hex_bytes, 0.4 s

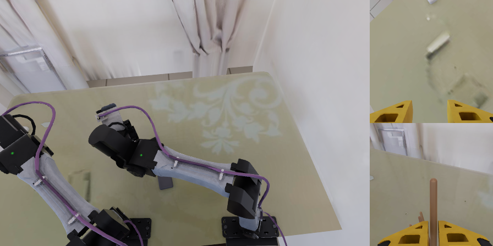R -241 612 365, -43 39 81, 89 2 46, 3. L -489 633 249, -60 78 17, 56 25 79, 24. Camera 915, -2 86 51, 100 2 0

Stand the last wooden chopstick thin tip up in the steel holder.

5AD84E8887DC78579BFFF800800800800800800BB3
